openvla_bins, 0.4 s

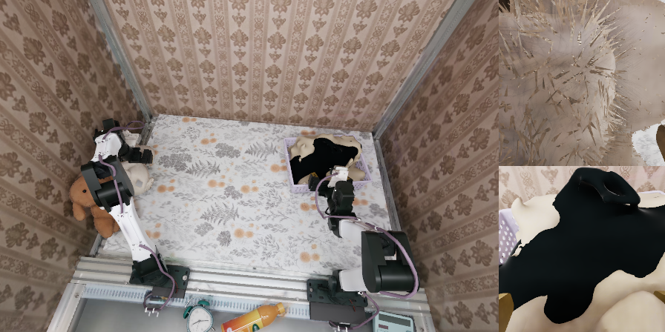R 307 42 970, 4 -60 80, 100 8 1, 97. L -493 -23 1082, 0 31 95, 100 -1 0, 98. Camera 962, 1 -54 -84

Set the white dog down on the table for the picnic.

128 128 128 128 128 128 255 128 128 127 128 129 128 98
